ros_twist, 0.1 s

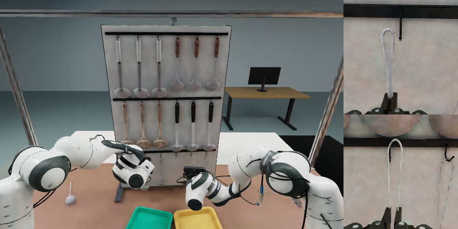R 613 -128 250, 98 -8 -20, -8 -100 2, 10. L 610 196 246, 86 7 -50, 8 -100 1, 6. Camera -394 -2 1057, 92 1 -38, 2 -100 0

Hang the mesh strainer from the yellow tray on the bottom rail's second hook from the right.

right_twist: {linear: {x: 0.032, y: 0.002, z: 0.001}, angular: {x: 0.01, y: -0.05, z: -0.02}}
right_gripper: {position: 0.000}
left_twist: {linear: {x: 0.000, y: 0.000, z: 0.000}, angular: {x: 0.00, y: 0.00, z: 0.00}}
left_gripper: {position: 0.000}
